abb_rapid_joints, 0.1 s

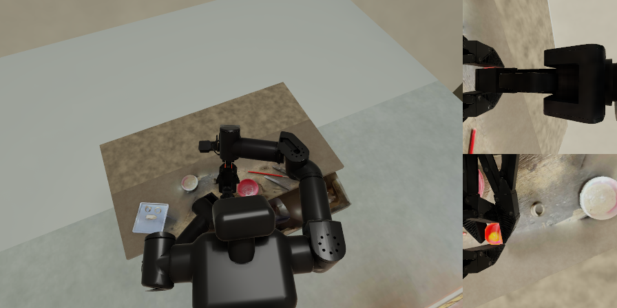R joints -89 -6 98 -77 -34 72 52, 484 11 61, 0 0 -100, 100 -9 0, 34. L joints -6 16 -42 -117 31 33 50, 484 12 63, 90 -7 -42, -8 -100 -1, 34. Camera -120 29 1254, 49 -3 -87, -7 -100 -1
T_ROB_R: MoveAbsJ [-89.4,-6.1,97.8,-77.0,-34.1,72.4,51.6], vmax, fine, tool0;
T_ROB_R: g_MoveTo 34.1;
T_ROB_L: MoveAbsJ [-5.7,16.2,-42.2,-117.3,31.0,32.8,50.1], vmax, fine, tool0;
T_ROB_L: g_MoveTo 33.8;

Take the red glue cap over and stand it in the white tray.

T_ROB_R: MoveAbsJ [-90.1,-6.2,97.7,-77.6,-34.2,72.9,52.0], vmax, fine, tool0;
T_ROB_R: g_MoveTo 46.4;
T_ROB_L: MoveAbsJ [-5.8,16.2,-42.3,-117.3,31.1,32.7,50.1], vmax, fine, tool0;
T_ROB_L: g_MoveTo 0.0;
